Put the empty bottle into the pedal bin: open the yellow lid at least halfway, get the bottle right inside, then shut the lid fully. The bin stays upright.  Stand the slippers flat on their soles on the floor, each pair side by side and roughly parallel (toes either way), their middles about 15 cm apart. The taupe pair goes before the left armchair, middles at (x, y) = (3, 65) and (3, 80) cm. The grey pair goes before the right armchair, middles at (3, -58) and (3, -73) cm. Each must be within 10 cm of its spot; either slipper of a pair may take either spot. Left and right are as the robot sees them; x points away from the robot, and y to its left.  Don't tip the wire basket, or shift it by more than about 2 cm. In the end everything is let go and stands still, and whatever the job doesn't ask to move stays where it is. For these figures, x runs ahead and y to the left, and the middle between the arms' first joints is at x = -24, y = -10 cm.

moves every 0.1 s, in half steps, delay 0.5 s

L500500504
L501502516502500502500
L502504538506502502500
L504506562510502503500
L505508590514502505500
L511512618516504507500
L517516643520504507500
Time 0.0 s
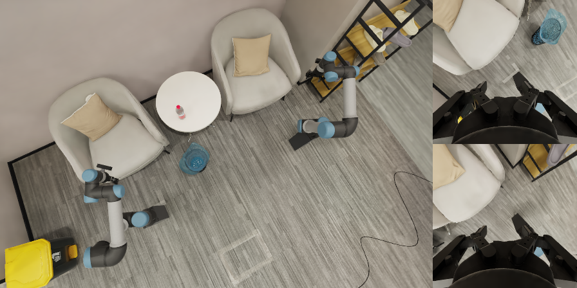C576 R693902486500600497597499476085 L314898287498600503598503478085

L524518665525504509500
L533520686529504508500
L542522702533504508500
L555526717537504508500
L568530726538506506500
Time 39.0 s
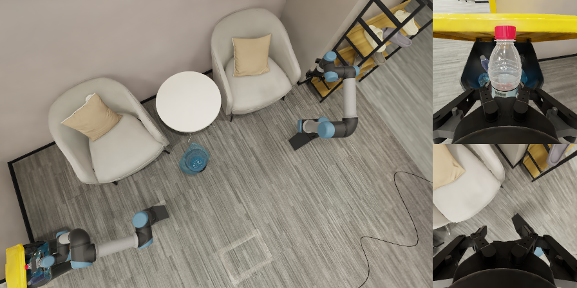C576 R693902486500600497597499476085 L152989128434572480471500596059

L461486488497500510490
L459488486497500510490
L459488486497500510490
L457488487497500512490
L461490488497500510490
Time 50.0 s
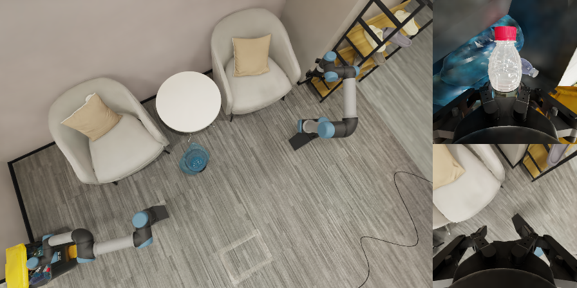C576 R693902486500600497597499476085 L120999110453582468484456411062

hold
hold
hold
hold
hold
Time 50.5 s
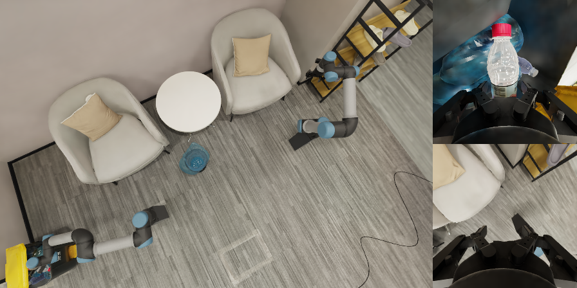C576 R693902486500600497597499476085 L120999110453582468485456411081

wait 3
L504486502
L508476506500498504500
L514468507500496504500
L517460509500496506500
L517458511500496508500
L517456511502496508500
L515462509502496508500
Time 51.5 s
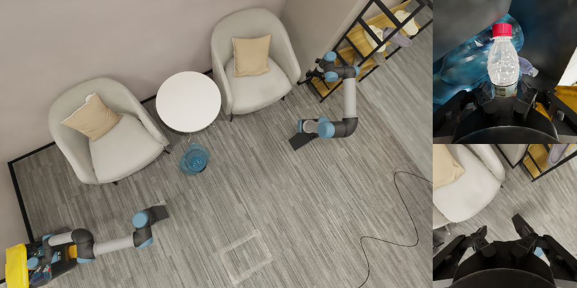C576 R693902486500600497597499476085 L120999110453582468485456411081

L513462511503496510500
L513460511503494512500
L513458513505494514500
L513456515505494516500
L513454515507494518500
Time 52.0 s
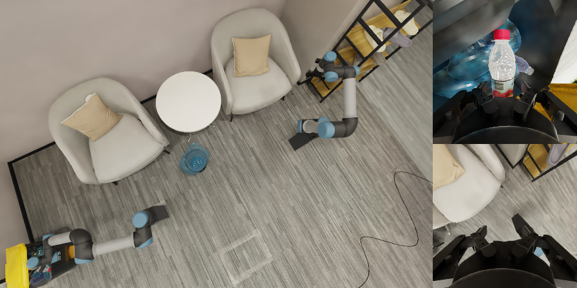C576 R693902486500600497597499476085 L122999111451581467488456411081

L513458513505494518500
L511458513507492520500
L511458513507492524500
L511456515510490525500
L511454517510490527500
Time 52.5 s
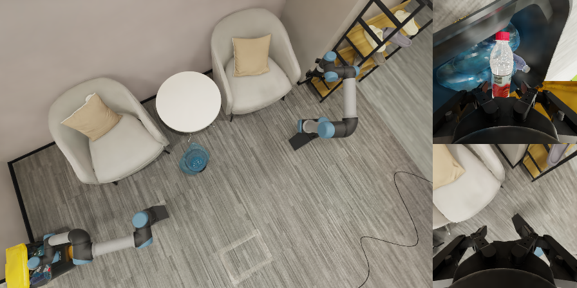C576 R693902486500600497597499476085 L124999113447578467493458410081

L509462513509492521500
L509462513509492523500
L509462515511492523500
L511460515512492527500
L513458515512490527500
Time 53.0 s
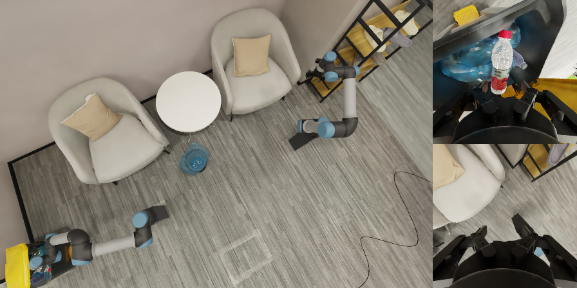C576 R693902486500600497597499476085 L126999115440573468501461408081

L515458517516490531500
L519458519520490533500
L519458519522490535500
L523460521524490537500
L523460521526490537500
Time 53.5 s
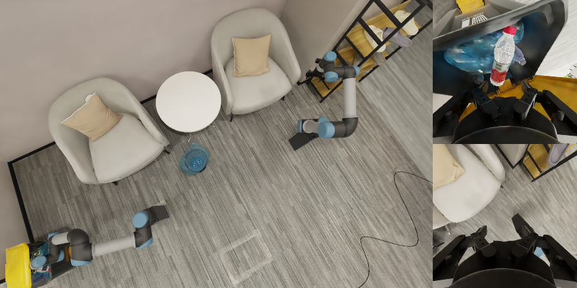C576 R693902486500600497597499476085 L128999117433567469510467406081

L525462519526490537500
L529468518522490533500
L533474518518492529500
L539480518516494527500
L541484520514494525500
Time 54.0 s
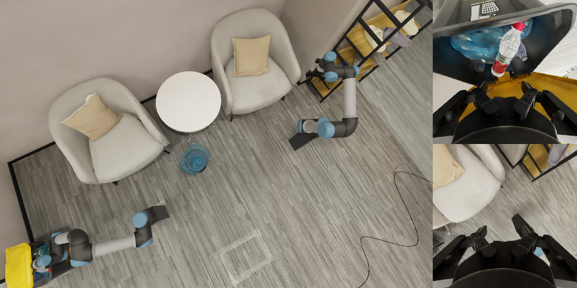C576 R693902486500600497597499476085 L130993120424558471520479404081

L537486516511496521500
L537496514507496516500
L537504514503498512500
L539510512501498510500
L541516514500500508500
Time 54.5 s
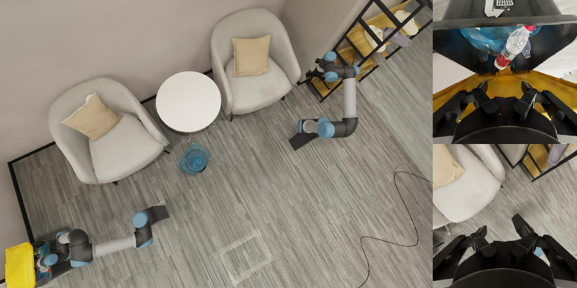C576 R693902486500600497597499476085 L135989123416547474527494404081

L541518514498500506500
L541518514498500506500
L533514512
L529520510
L523526509
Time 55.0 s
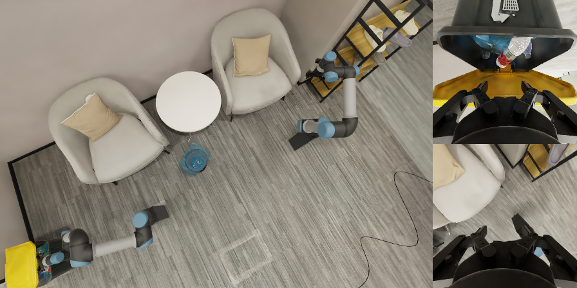C576 R693902486500600497597499476085 L141989125413541474529500404081

L520534507
L520542507
L522548507502500498500
L523552509
L518546507
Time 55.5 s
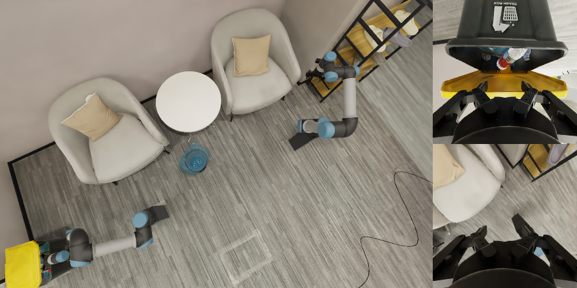C576 R693902486500600497597499476085 L146991127412539473529500404081

L518546507
L516548507
L516552507500500496500
L518554507
L518554507
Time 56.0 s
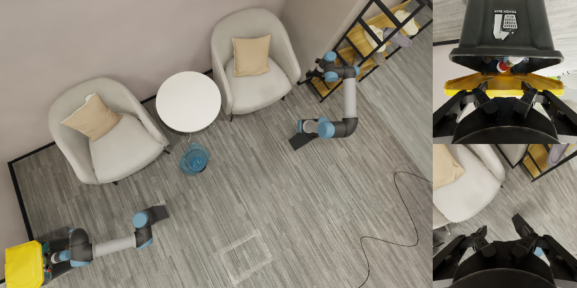C576 R693902486500600497597499476085 L149996128412539474529500404081

L516556507500500496500
L516556507
L514552505502500496500
L514550505
L516548505
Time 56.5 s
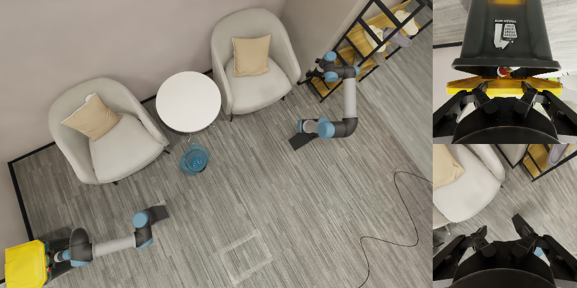C576 R693902486500600497597499476085 L152999128412539474529500404081

L516546505
L520540507
L525534509
L527528508
L527524508
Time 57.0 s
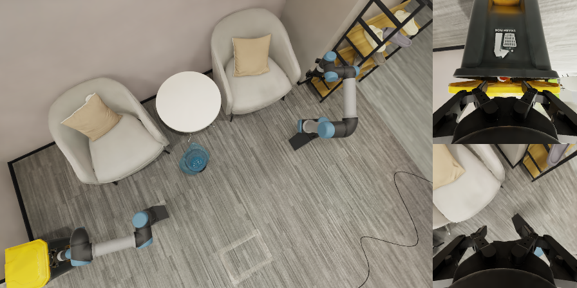C576 R693902486500600497597499476085 L154999129413541474529500404081

L525522509
L523518509
L518516507
L518514507
L516512507
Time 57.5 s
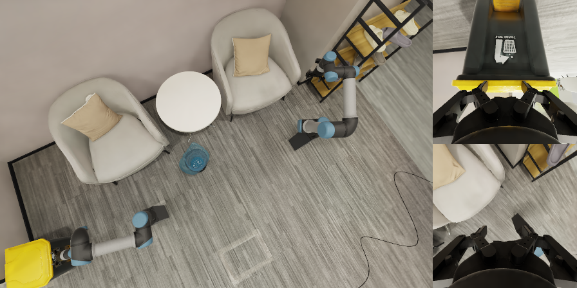C576 R693902486500600497597499476085 L157999130413541474529500404081

L514510505
L514508505
L512506505
L510506505
L510504503
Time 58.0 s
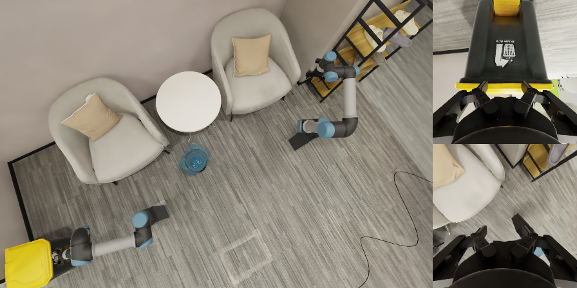C576 R693902486500600497597499476085 L160999131413541474529501404081

L508504504
L508504504
L508502504
L508502504
L508502504
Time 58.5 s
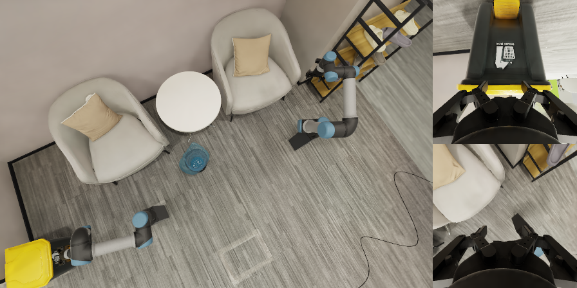C576 R693902486500600497597499476085 L162999131413542474529500404081

L508502504
L506502504
L506502504
L506504504
L506502504
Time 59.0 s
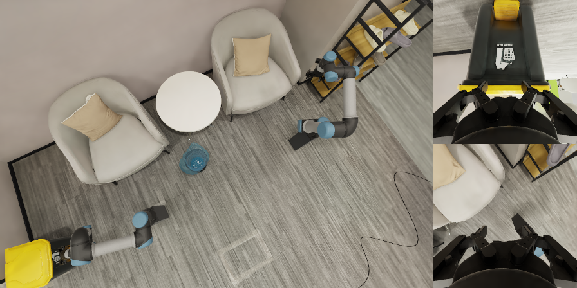C576 R693902486500600497597499476085 L163999132413542474529500404081

L504502502
L504502502
hold
hold
hold
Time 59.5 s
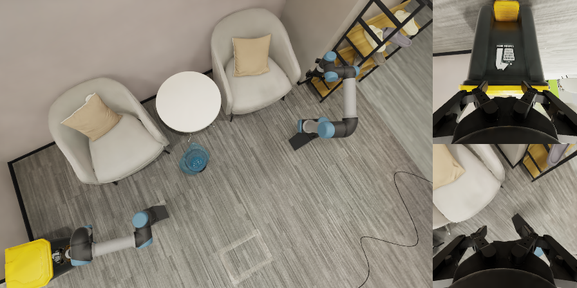C576 R693902486500600497597499476085 L165999132413542474529500404081

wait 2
R502500504
R509500513500504502500
R522498529500508506500
R537496550503514512500
R556494571503520516500
R580492591505526520500
R605490608507532524500
R631486620512536525500
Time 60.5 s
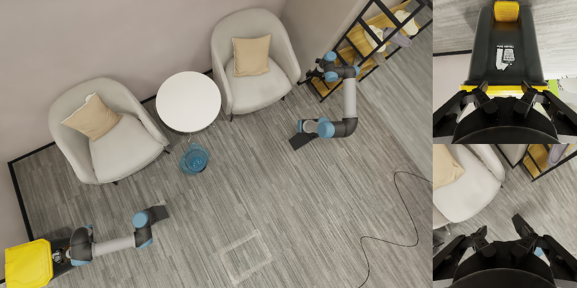C576 R693902487500600497597499475085 L165999132413541474529500404081

R662484629516542529500
R694480631522544529500
R728478625526548529500
R686482593521538521500
R709480582525540521500
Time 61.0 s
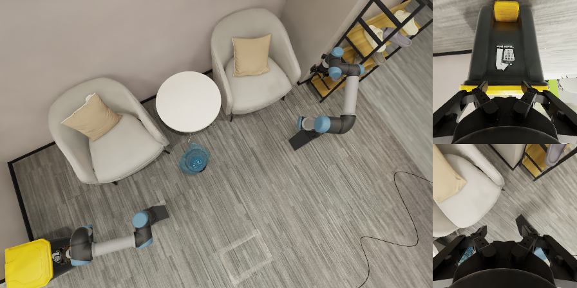C576 R702902497491600499593508465085 L165999132413541474529500404081

R736476568529542518500
R778472556533546518500
R729476538529538512500
R756472519531540510500
R776470494534544506500
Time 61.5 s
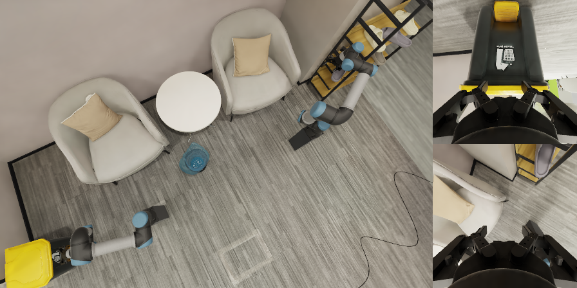C576 R729899516478597512581525447085 L165999132413541474529500404081

R722476489528534504500
R750472465532538502500
R769470438534540498500
R715474443526532498500
R736472418530536494500
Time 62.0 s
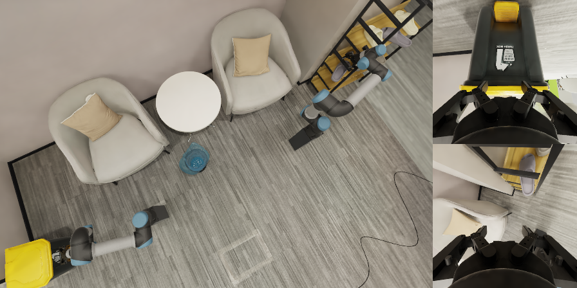C576 R765896523475592531566540436085 L165999132413542474529500404081

R742470393530538492500
R693476410524530493500
R702472388525534490500
R699472372525534488500
R700470356525534486500
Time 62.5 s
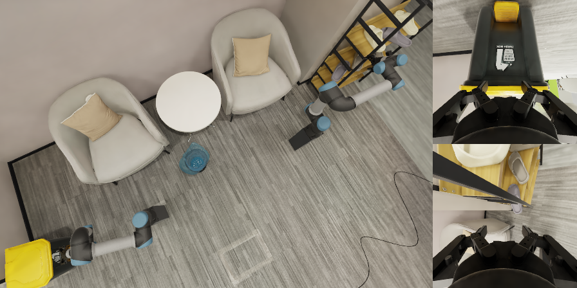C576 R802892518482585550552552432085 L165999132413542474529500404081

R689472346523534485500
R666474354519530485500
R633478372515526487500
R596484402511518489500
R562488436508512494500
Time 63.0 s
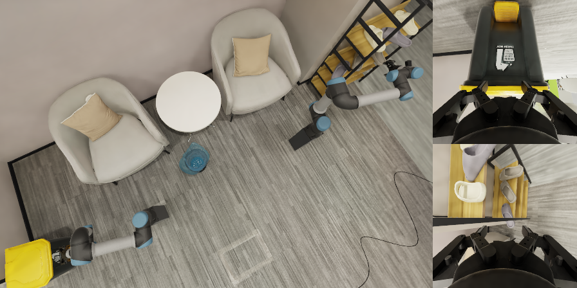C576 R833888503495577563542559431085 L165999132413542474529500404081

R536492462504506496500
R519496481
R512498491
R506498496
R504500498
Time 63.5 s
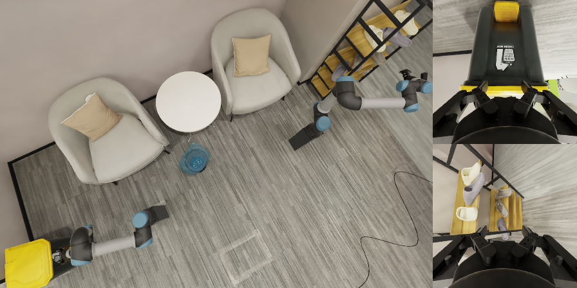C576 R856885483510571570536563431085 L165999132413542474529500404081

hold
hold
hold
hold
hold
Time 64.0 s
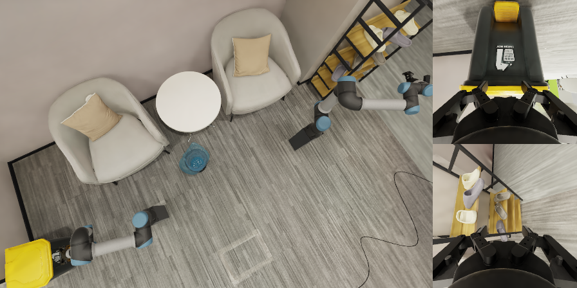C576 R859884480512570571535563431085 L165999132413542474529500404081

R502500502500498498500
R508498506500494492500
R519498513499488484500
R529498522498480474500
R542498534498470464500
R553498545497462454500
R563500556497454442500
R570500568496446432500
R577500578495440424500
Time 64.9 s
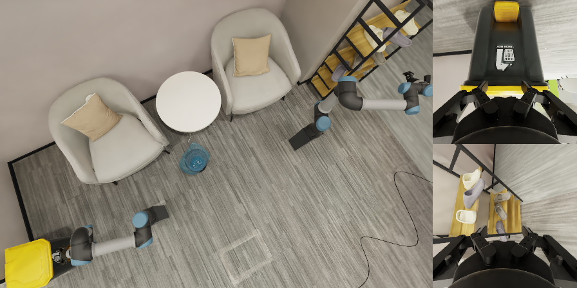C576 R861884480513569571539562432085 L165999132413542474529500404081

R579502589495434416500
R582502599495430410500
R581504607492426404500
R579506617492424398500
R574510624492424394500
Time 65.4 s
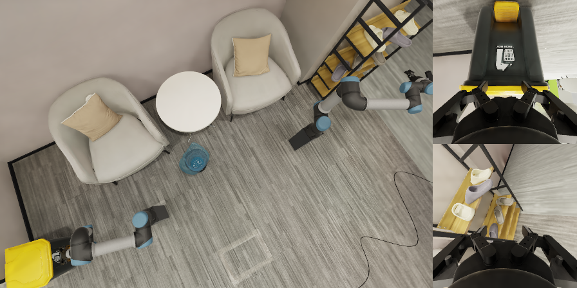C576 R869884487516567573566548442085 L165999132413542474529500404081

R568512630493424390500
R560514635493424390500
R552516637495424388500
R544518640495426390500
R534522638495430390500
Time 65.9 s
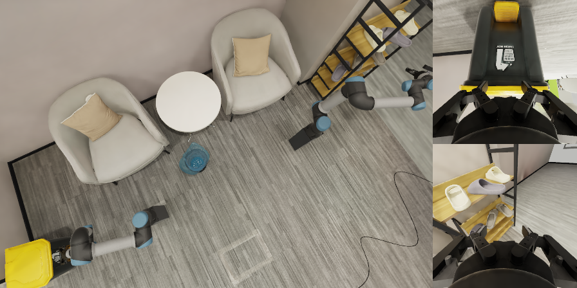C576 R882884501519561577596506472085 L165999132413542474529500404081

R526524637496434394500
R518524631496438398500
R509526624498444404500
R503524614499448412500
R498524604499454420500
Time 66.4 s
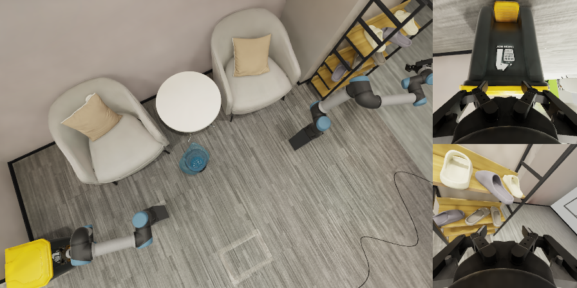C576 R891886521520552583587451510085 L165999132413542474529500404081

R495522592500460430500
R493520579500466440500
R492518563501474452500
R493514547500482466500
R494510530501488478500
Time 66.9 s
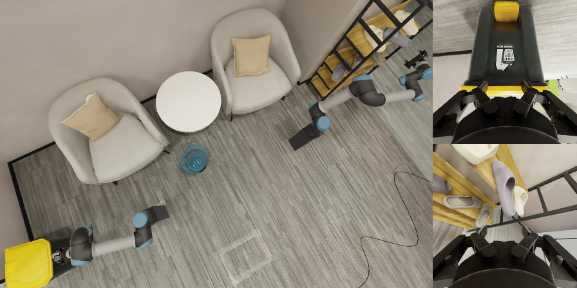C576 R894889539518543588543416533085 L165999132413542474529500404081

R495506518501494488500
R497504512500496494500
R498502508
R498502506
R498502504
